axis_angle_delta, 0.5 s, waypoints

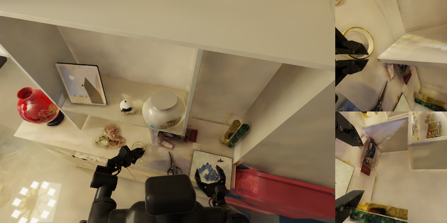R 271 -217 195, 95 16 -26, 16 -99 -1, 103. L 403 154 44, 53 -62 -58, -76 -65 0, 11. Camera 12 -1 1268, 49 -1 -87, -2 -100 0

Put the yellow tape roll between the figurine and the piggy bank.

left position: -0.3 0.4 2.9; rotation: -0.98 -0.06 -0.21 0.4; gripper: 0.0
